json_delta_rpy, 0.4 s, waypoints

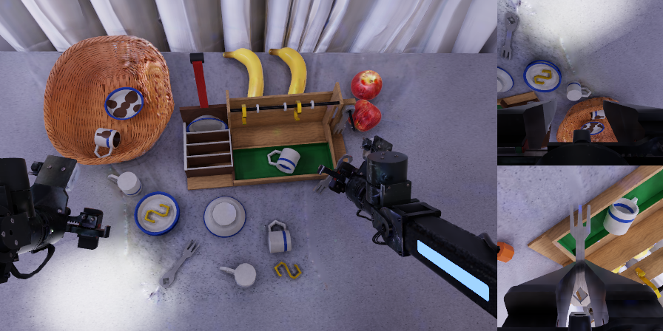R 430 -203 94, 65 16 -74, 32 83 45, 9. L 341 289 200, 35 -2 -94, 22 97 7, 62. Camera 156 18 804, 40 -5 -92, -9 -100 1

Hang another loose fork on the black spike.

{"right": {"position": {"x": 32.5, "y": -39.8, "z": 14.8}, "rotation": {"roll": -34.0, "pitch": -24.1, "yaw": 19.0}, "grip": 0.00}, "left": {"position": {"x": -0.1, "y": -0.1, "z": 0.0}, "grip": 0.75}}
